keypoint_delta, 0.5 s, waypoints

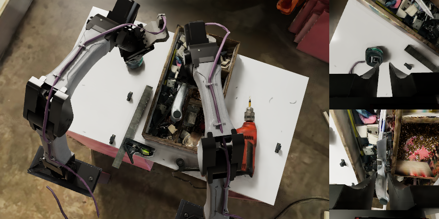R 65 1003 324, -8 98 18, 94 13 -31, 25. L -85 996 416, 47 88 11, 27 -2 -96, 21. Camera 1112, 0 97 23, 100 0 0

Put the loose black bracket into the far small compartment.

R453508518536505495489497509 L446496527494502495504501489
